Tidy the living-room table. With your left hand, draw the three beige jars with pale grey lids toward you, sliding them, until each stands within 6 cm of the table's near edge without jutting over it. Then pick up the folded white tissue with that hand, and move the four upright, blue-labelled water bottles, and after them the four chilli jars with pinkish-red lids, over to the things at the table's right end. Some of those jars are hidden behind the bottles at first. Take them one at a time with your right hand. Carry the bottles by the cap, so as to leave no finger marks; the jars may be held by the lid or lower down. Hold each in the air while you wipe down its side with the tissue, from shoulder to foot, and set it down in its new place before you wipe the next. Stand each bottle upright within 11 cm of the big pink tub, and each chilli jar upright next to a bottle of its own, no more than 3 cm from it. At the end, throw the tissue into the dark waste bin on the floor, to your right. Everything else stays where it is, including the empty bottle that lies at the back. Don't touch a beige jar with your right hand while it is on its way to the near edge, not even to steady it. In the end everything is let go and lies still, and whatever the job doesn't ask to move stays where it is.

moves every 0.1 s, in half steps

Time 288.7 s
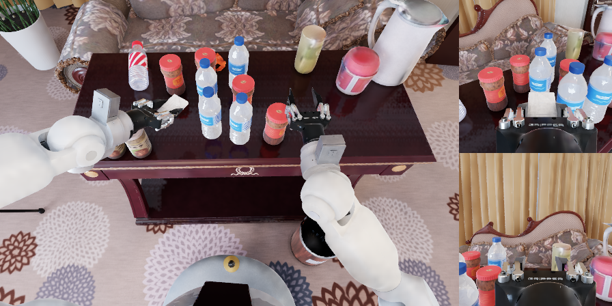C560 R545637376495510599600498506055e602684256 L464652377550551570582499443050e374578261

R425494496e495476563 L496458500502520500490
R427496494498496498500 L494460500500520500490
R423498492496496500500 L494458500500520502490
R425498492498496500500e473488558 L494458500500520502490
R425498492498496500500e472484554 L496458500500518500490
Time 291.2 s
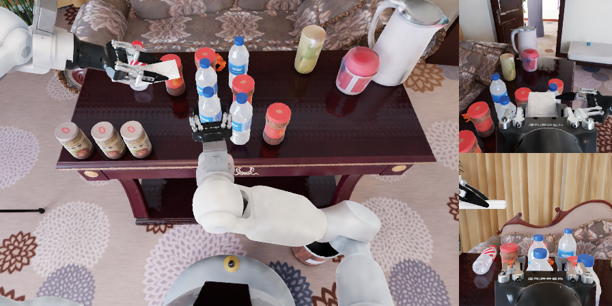C560 R488642369486518598599500514055e575672295 L465617372582551525529499404050e381568266

R498504500
hold
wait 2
R500502520
R497504536
R501504540
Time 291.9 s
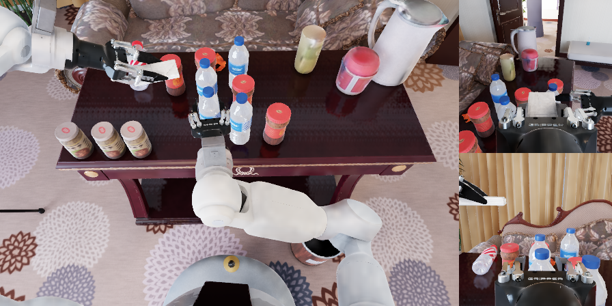C560 R487643374486518597599500515055e575670296 L465617372582551525529500404050e381568266

R504502522e510470519
R503502518500502498500e514468521
R502500520
R499502518
R499504516
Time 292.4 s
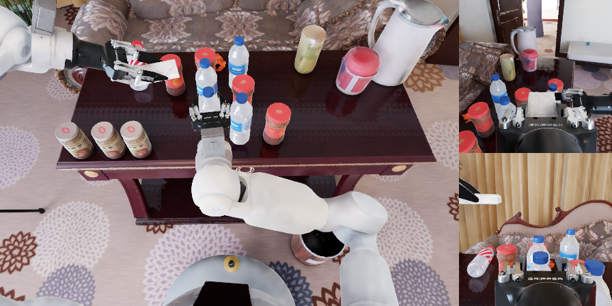C560 R487643379487518598599499514055e577666299 L465617372582551525529500404050e381568266

R499504516e505480512
R499502516e507478513
R499500514
R499502510
R500502504498500500460
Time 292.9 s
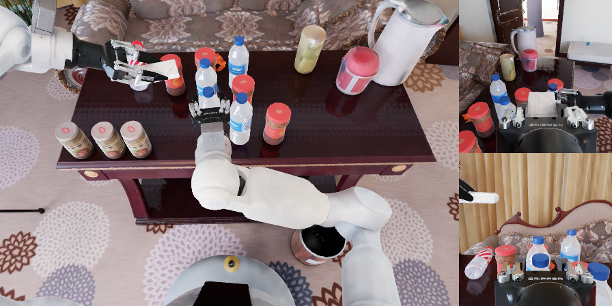C560 R487644382487518597599499514049e578663300 L465617372582551525529500404050e381568266

R500502500498500500460
R502498500500502500460
R500498500500500500471
R500498500500500500471
R500498500500500500471
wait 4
R500482500
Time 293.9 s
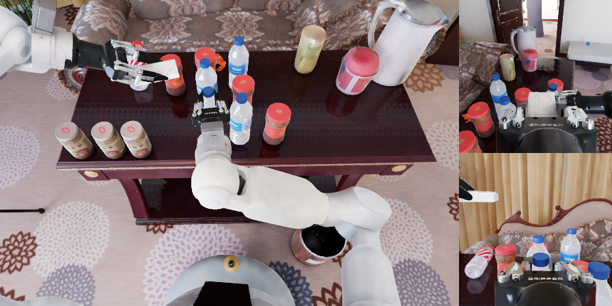C560 R487644382487519597599499513029e578662301 L465617372582551525529500404050e381568266

R500464500
R498436500502496502490
R498420500504490502490
R500410498504484502490e540430523
R504410500504480502490e556414520
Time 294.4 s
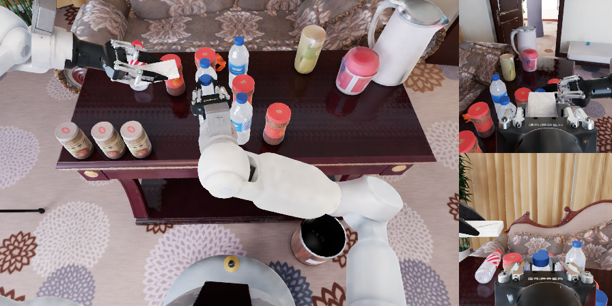C560 R486630381478520595597499523029e581654304 L465617372582551525529500404050e381568266

R506412502506484502490
R504432500504488502490
R502462500502492502490e524460504
R504480502e518468503
R502490500
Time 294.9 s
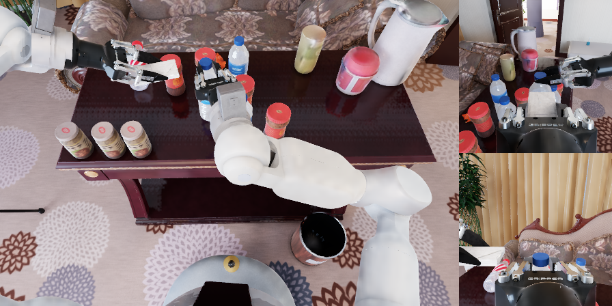C560 R487620381470519593595499531029e589643305 L465617372582551525529500404050e381568266

R500496500
R500496500
R500494500
R502494500
R502496500
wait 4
L518516505
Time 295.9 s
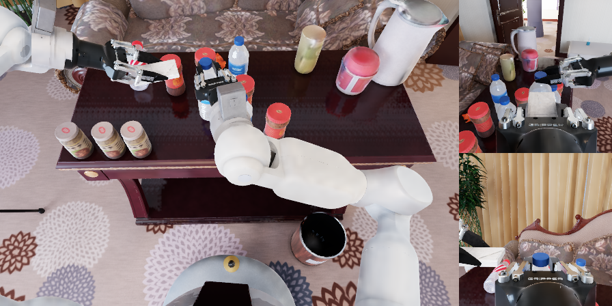C560 R487619381470518594595499531029e589643305 L466617373582551525529500404050e381568266

L535530509
L545538508498502500490
L545534508
L541522509
L535514507
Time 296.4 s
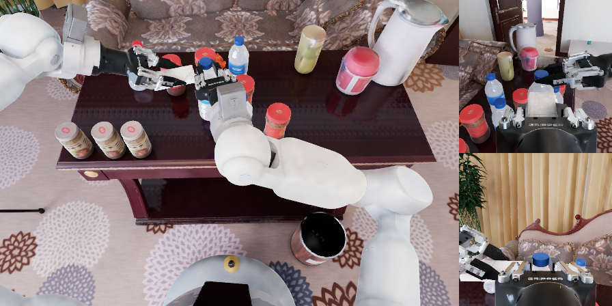C560 R487619381470518594595499531029e589643305 L475624375582551524529499404050e384568272

L516518503
L500528498
L494548496
L496564498
L502572496
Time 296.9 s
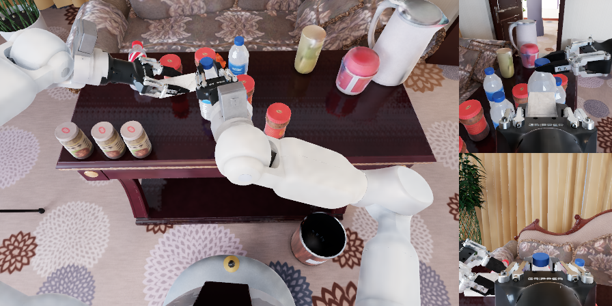C560 R487619381470518594595499530029e589643305 L475633376582551525529500404050e384570274

R496500498 L506570496
R496500498 L506566498
R496500498 L506568496
R496500498 L508568497
R496500498 L510566497
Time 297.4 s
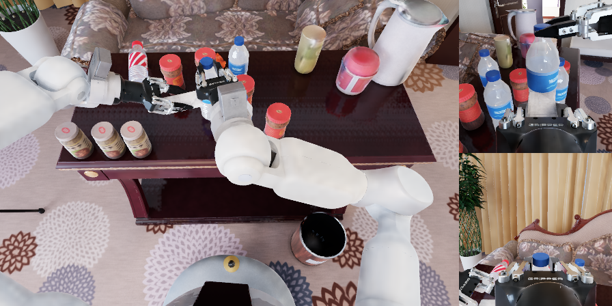C560 R487619381470518594595499530029e589643305 L476649376582551525529500404050e384575279

R496500498 L508542495
L510536495
L510538499
L510542497
L506524498
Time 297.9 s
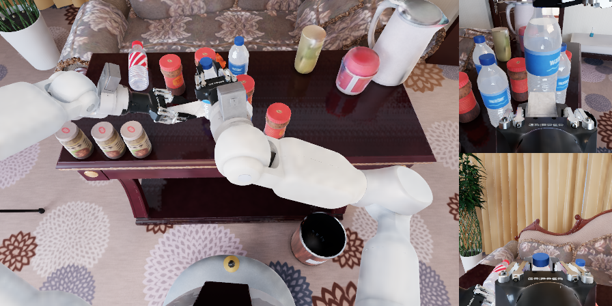C560 R487619381470518594595499530029e589643305 L477658376582551525529499404050e385578282

L506520498
L506522500
L506522498
L506518498
L506518498
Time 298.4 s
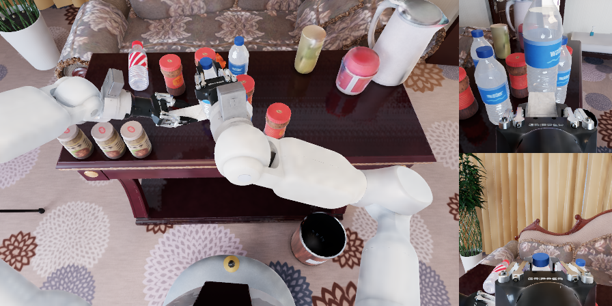C560 R487619381470518594595499530029e589643305 L477662376582551525529500404050e386579284

L506520498
L506518500
L506514500
L506508500
L504504498
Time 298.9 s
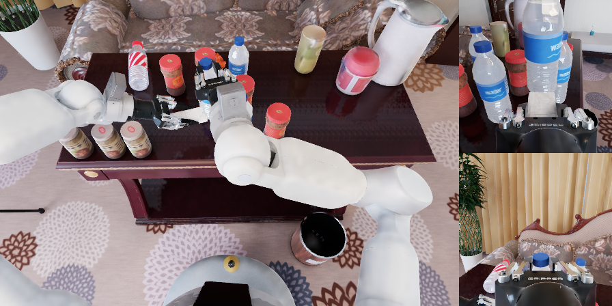C560 R487619381470519594595499531029e589642306 L478665376582551525529500404050e386580285

L504504498
L504504498
L504504498
L502504496
L502504496
L502504498
L500502498
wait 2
R500476506500502500490 L492496497
R499456512 L486488495
R506432522502506502490e498432520 L482484495
R514422529504508502490e503416518 L479490492
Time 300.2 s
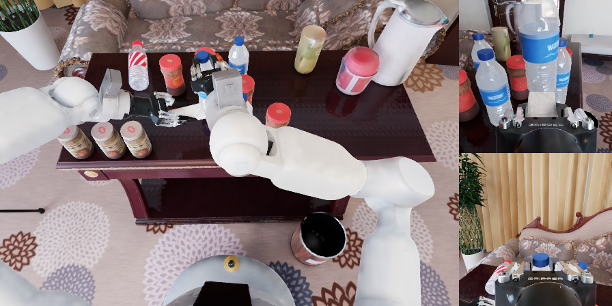C560 R485614383470521593595500530030e587635308 L477660376583550525529501404050e385579283

R529416536508510501490 L481496487
R541422541506512502490 L485496485494500504490
R548460544498510500490e524440496 L494466500
R554470548498510500490e535436489 L496462502
R570476552502514498490 L498466500
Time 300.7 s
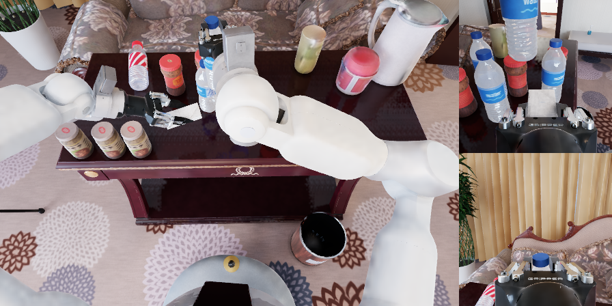C560 R493598392475517595597501525030e591621308 L475658373582553523528498404049e384577280

R570490551500512500490 L498464500502496498490
R570502547498512500490e538476479 L502464500
R576504548498512500490e540474477 L506466500
R576508546500512498490 L508464499
R576516546500512500490 L508464501
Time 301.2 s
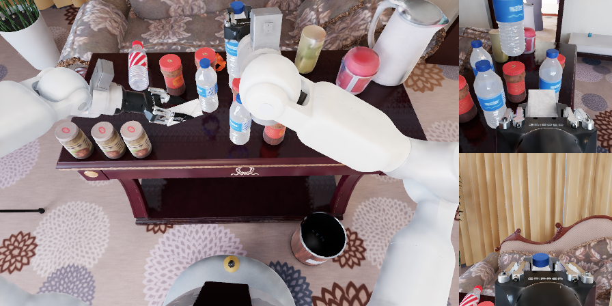C560 R506597402481517597598502519030e598617304 L476651371582552524529498404049e383575276

R574524544498512500490 L508464503504496498490
R576530544496512500490e530498479 L508462501
R576530542498512500490e532498477 L510462499
R575528540500512500490 L508462501
R573532538498510500490 L508462501502496500490
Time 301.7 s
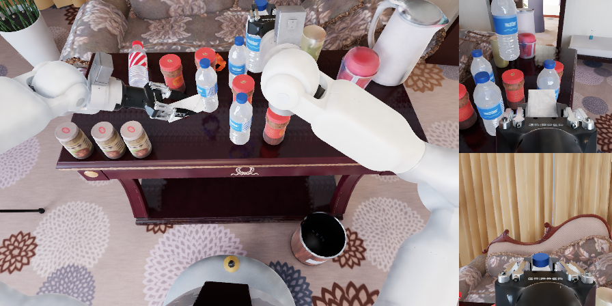C560 R520602411487517598599503513030e605618300 L478645370581552526531498405049e382573273

R573540538496510500490 L510462501
R575540538498512500490 L512462499
R573542536498512500490 L510462501
R573546532498512500490 L510462501
R573546532498512500490 L508462501502496498490
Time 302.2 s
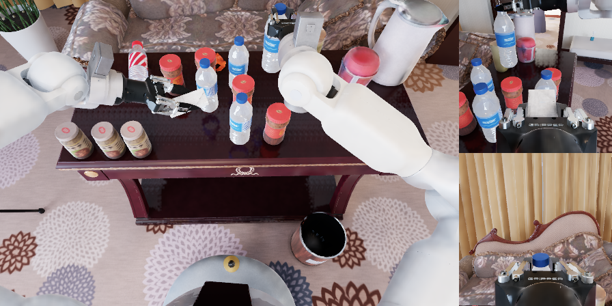C560 R534610419493517598600504507030e609622296 L481638369581552526532498405049e383570271

R573548532498510500490 L508462501
R573548530498510500490 L510462499
R576548528496512500490 L510462501
R572548526496512500490 L510462501
R572548526498510500490 L510462499504496500490
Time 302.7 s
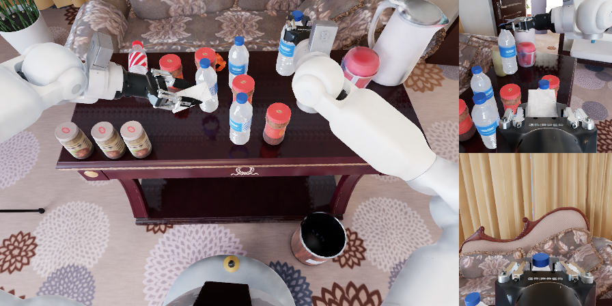C560 R547619426498517599600505501030e612626293 L483631368581552528534498406049e383568269

R574550524498510500490e513528483 L510462499
R578552522498512500490e513530483 L512462497
R574550518498510500490 L508462499
R576548516498510500490 L508462499
R577548514498510500490 L510462499502498498490
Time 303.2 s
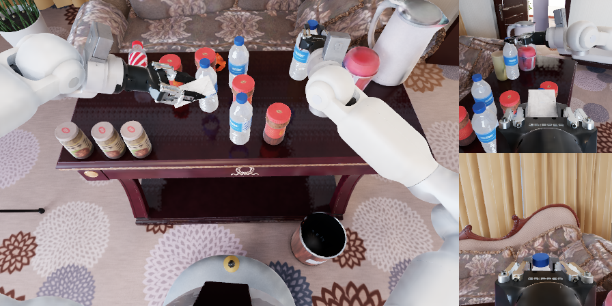C560 R561630431503517599600506496030e615631290 L486625366580552529535498406049e384565266

R553534508498508500490 L506472502
R549532506498506498490 L504474504
R549530506500506500490 L504474502
R559538505498508500490 L506470502504498498490
R542528503498506498490 L504478504
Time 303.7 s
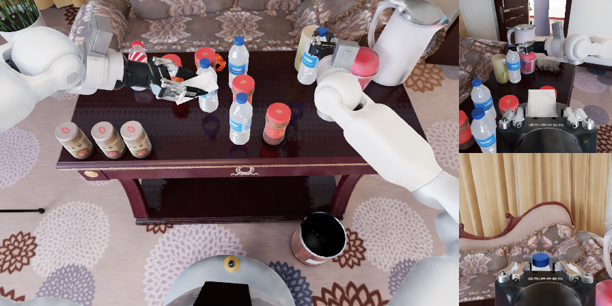C560 R569636432505517598600506494030e617633287 L487621365580552529535499406049e384564265

R528524500e502516494 L502480502
R522526500e502518494 L502480504
R520530500 L504478504
R520524500 L502482504
R520522500 L500482504502498500490
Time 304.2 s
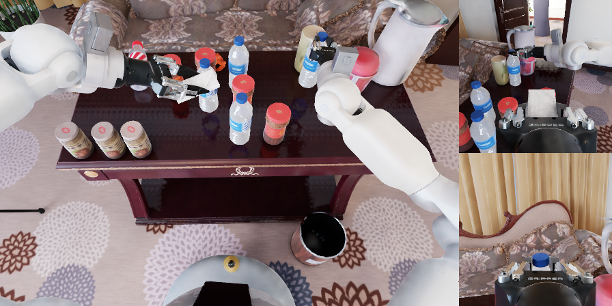C560 R570640432505517598600506493029e617635286 L488619365580552529535498406049e384564265

R520522500 L500482504
R522524500 L502480504
R522522500 L502482504
R522516498 L500484504
R520510498 L500486504
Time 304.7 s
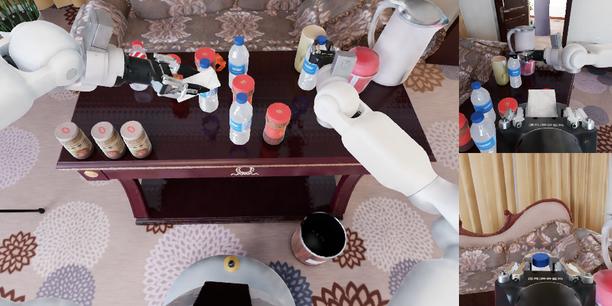C560 R570643432505517598600506493029e617636286 L488618365580553530536499407049e385563264

R520508498 L500488504
R518508499 L500488504
R518508499 L498488506
R518508499 L498490504
R516506499 L498494502
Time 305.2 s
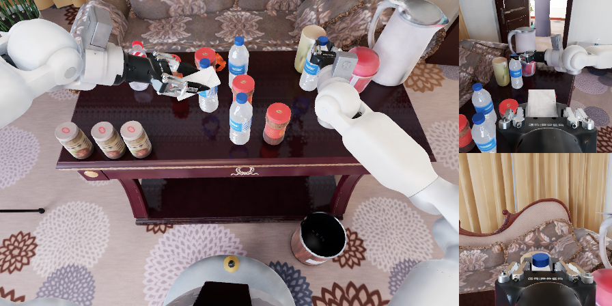C560 R571644432506517598600506493029e617636285 L488617365580552530536499407049e385563264

R510502501 L500496502
R506502502
hold
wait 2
R502502500498502500520
R500502500498502500520
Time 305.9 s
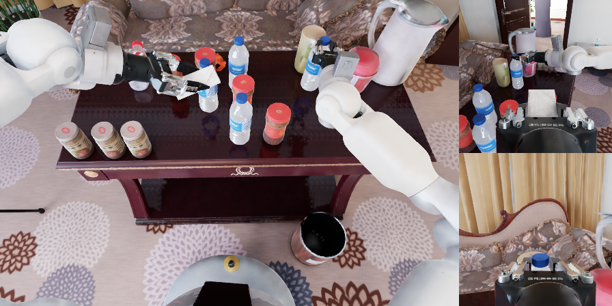C560 R573643432508517598599505491037e617636285 L488617365580552530536499407049e384563264

R496502500500500500517
R496508498498500500505
R496508498
R496506498
R498504500
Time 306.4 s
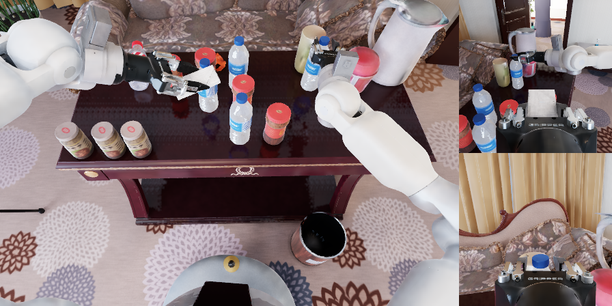C560 R573643432508518598599505491048e618636285 L488617365580552530536499407049e384563264

R498486474
R496468450
R495452440502498500507
R491448439502498502507
R495466462502500502505
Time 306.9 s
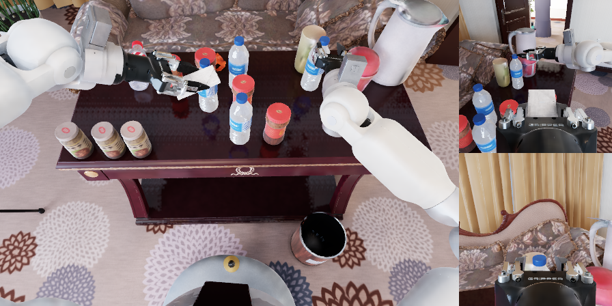C560 R572637421508518598599506491054e622634280 L488617365580552530536499407049e384563264

R495480488
R502494500
R504494500
R504494500
R504494500
R502496500
hold
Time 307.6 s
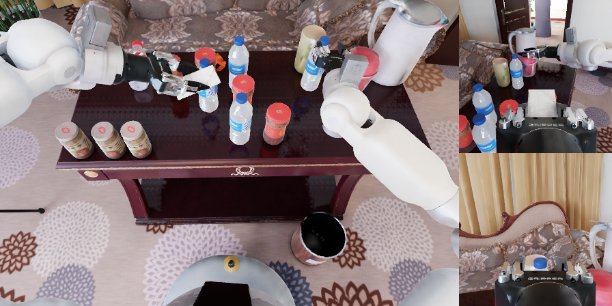C560 R571635420508518598599506491055e623633279 L488617365580552530536499407049e384563264

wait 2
R483496485500494498500
R465492469500488498500
R452488458498484498500
R446488454498482498500
R444486454498480498500
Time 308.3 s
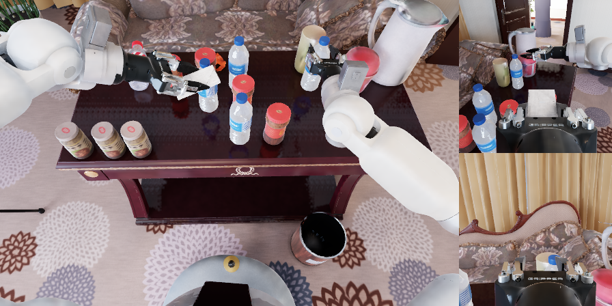C560 R562633411497519598600505503055e626632275 L488617365580552530536499407049e384563264

R446490452498478498500
R448488452500480498500
R448492452498482498500e510506479
R444494450498482498500e507508483
R446498450500484500500
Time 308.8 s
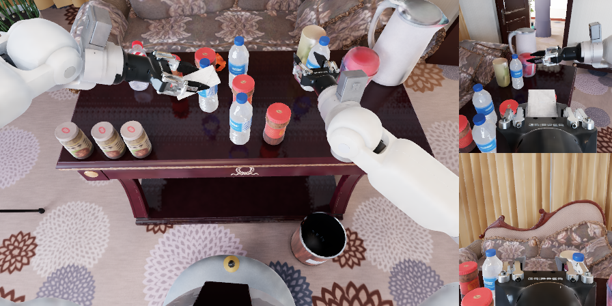C560 R549630399481520596598503519055e629631269 L488617365580552530536499407049e384563264

R446506450500486498500
R446510450500486498500
R446512450500482498500
R448514450498480498500
R450516450498476498500
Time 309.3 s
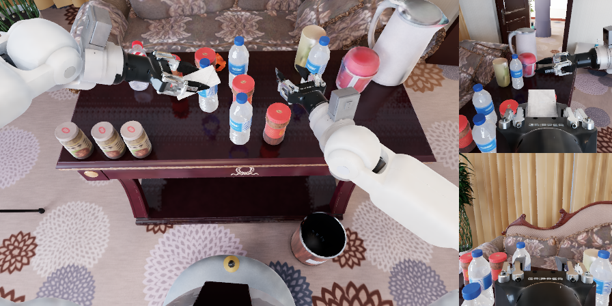C560 R536630386466519592594502534055e631631265 L488617365580552530536499407049e384563264

R446518450498470498500
R452522454496468496500
R452522454496468494500
R456524455498478496500e503510486
R456526457498488498500e500516496
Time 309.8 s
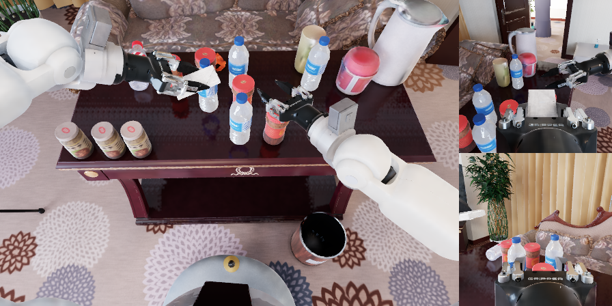C560 R524634374446522581583500556055e633631259 L488617365580552530536499407049e384563264

R468520471498492500500
R472518476502502500500
R472522478502512500500
R461526469500508502500
R468518475500506502500
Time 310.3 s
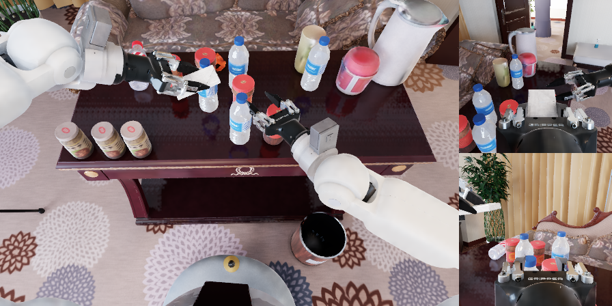C560 R518638369451520585586499550055e632634262 L488617365580552530536499407049e384563264

R478520482500508500500
R479514484502508502500
R481516486500508502500
R483516487500508500500
R483514487500508500500
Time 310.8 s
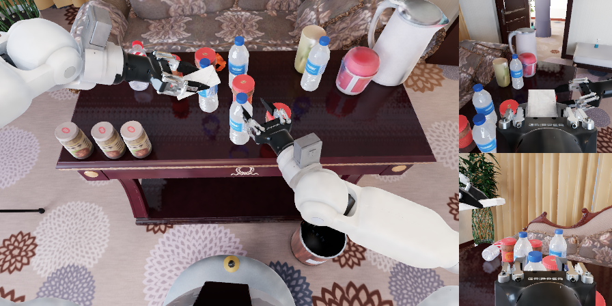C560 R515640367459518590591498542055e628639268 L488617365580552530536499407049e384563264

R481514487500508502500
R483512489
R489510493
R496506498e494512504
R498504498e494512504
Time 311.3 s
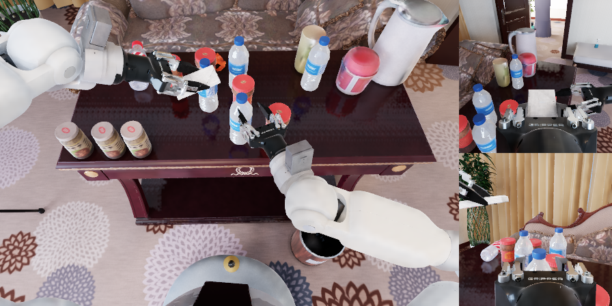C560 R513641365462518591592499539055e625642271 L488617365580552530536499407049e384563264

R496504498
R496504498
R496504498
hold
hold
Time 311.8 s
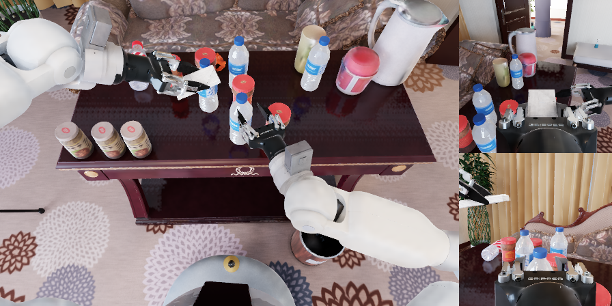C560 R513642365462518591592499539055e625643271 L488617365580552530536499407049e384563264

hold
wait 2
R493502519500502500500
R488506531
R491506535
R496504520
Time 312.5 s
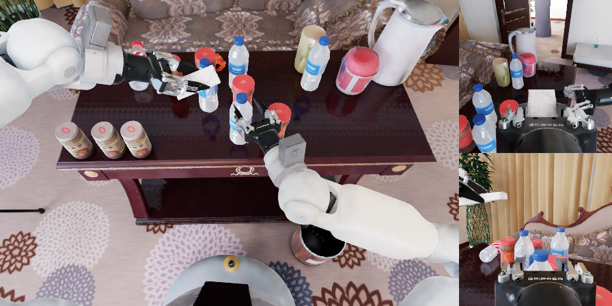C560 R511643370462518591592500539055e622644275 L488617365580552530536499407049e384563264

R495502516
R493504517
R495504518
R495504516
R495502514
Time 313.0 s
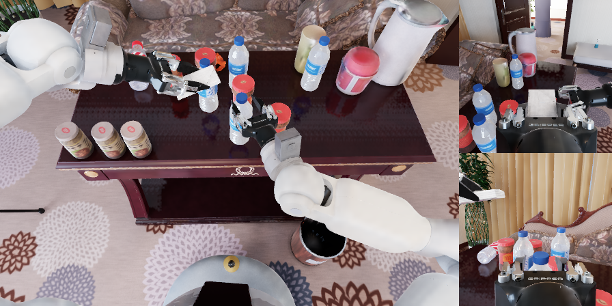C560 R509643374462518591592500539055e620645277 L488617365580552530536499407049e384563264

R495502514
R497502514
R499502510
R498500504500500500460
R500500502500500500460
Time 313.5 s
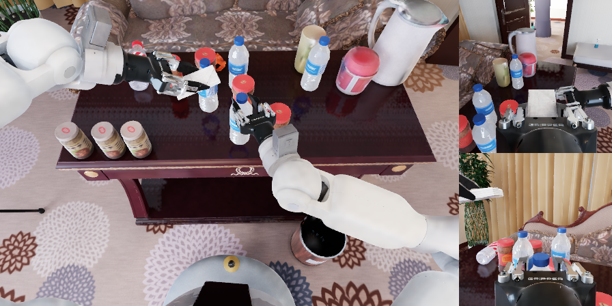C560 R508644376462518591592500539036e619645279 L488617365580552530536499407049e384563264

R500500500500500500460
R500500500500500500471
R500500500500500500471
R500500500500500500471
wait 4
R500482500
R500466500
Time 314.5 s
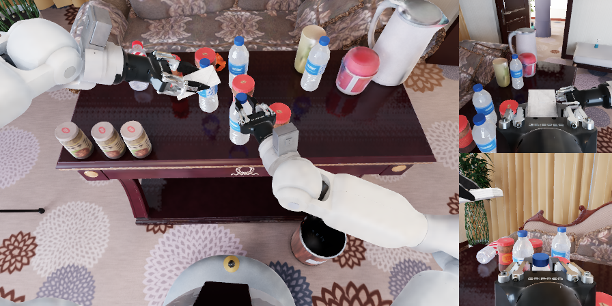C560 R508643376462520590592500539029e619644279 L488617365580552530536499407049e384563264

R500438500
R500412502
R500398504506502502490
R500398502506502502490
R500410502506500502490
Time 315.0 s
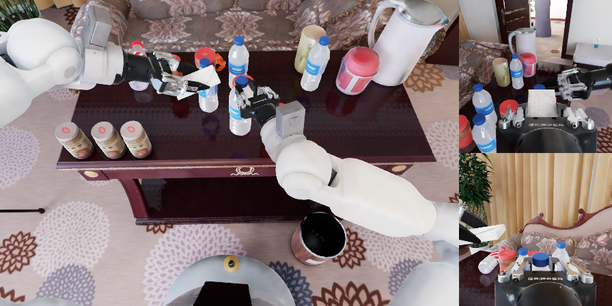C560 R508627376462520590592500539029e617639284 L488617365580552530536499407049e384563264

R504424504
R504452504
R502472502
R500486502
R502488502
R502488502
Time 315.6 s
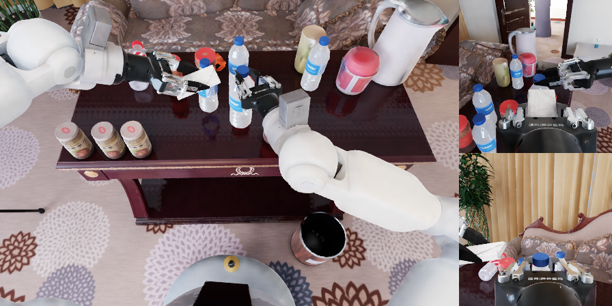C560 R508621376462519591592500539029e617636286 L488617365580552530536499407049e384563264

R502488502
R502492500
R500494500
hold
hold
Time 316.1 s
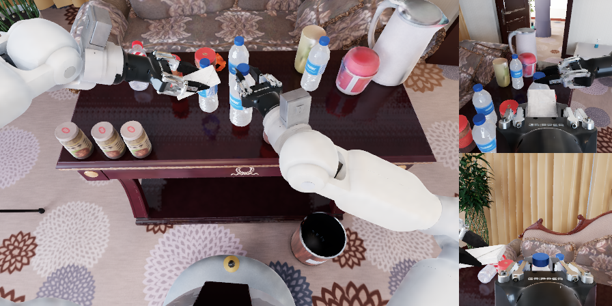C560 R509619376463518591592499538029e617636286 L488617365580552530536499407049e385563265

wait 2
L515518507
L529536512
L539546511498498500490
L543542511
L539528509
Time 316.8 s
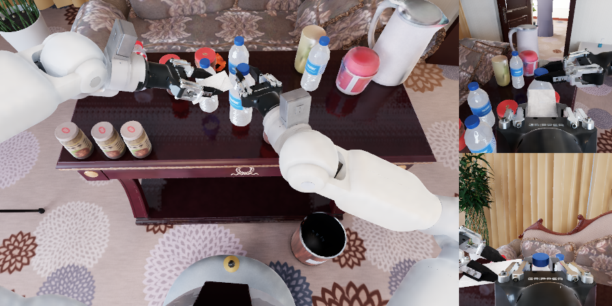C560 R508619376463518591592499538029e617636286 L496625369580552531537499407049e388562271

L533516509
L514516505
L498526498
L494546496
L496566496
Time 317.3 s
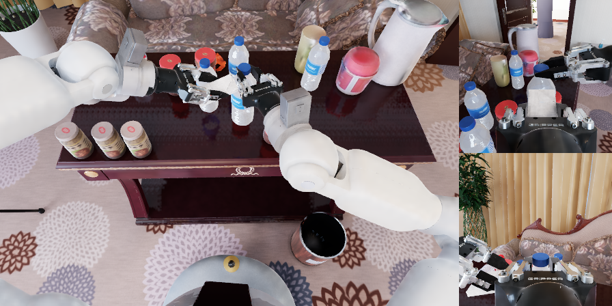C560 R510620377464519591593499537029e617636286 L499630371580550532537500407049e390564275

R496500496 L497578492
R492494495 L499584490
R494498496 L505570494
R496500498 L508562497
R496500498 L508566495
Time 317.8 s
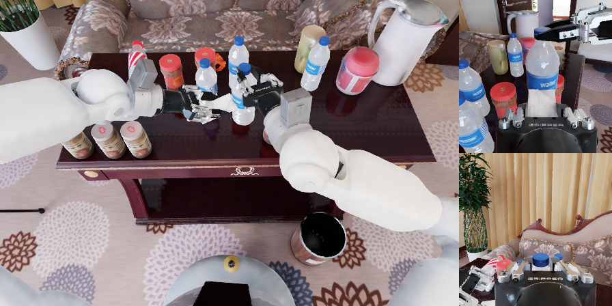C560 R509619377463518591593499538029e617636286 L499648371580551532538500407050e390568281

R496500498 L508566495
R496500498 L510560495
R496500498 L508550495
L506540498
L504522500
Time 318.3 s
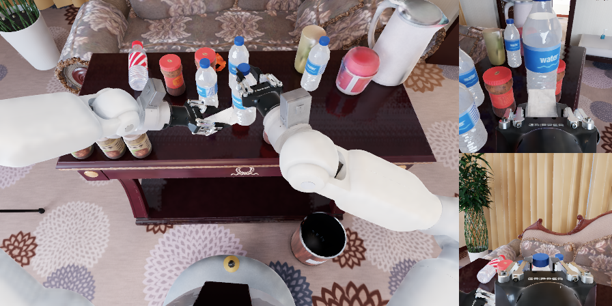C560 R509619376463518591592499538029e617636286 L500660370580552531537499407050e392573287

L504518500
L504518500
L504520498
L504516498
L502516500
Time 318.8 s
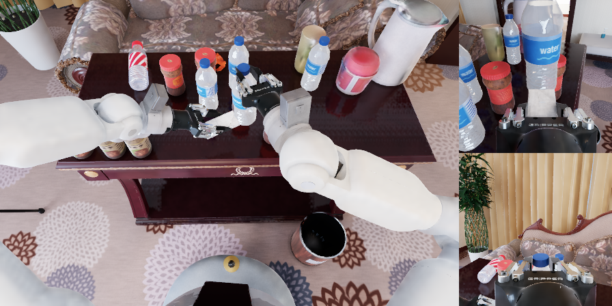C560 R509619376463518591592499538029e617636286 L501664370580552531537499407050e393574289

L502516500
L502516500
L502512498
L502506498
L502504498
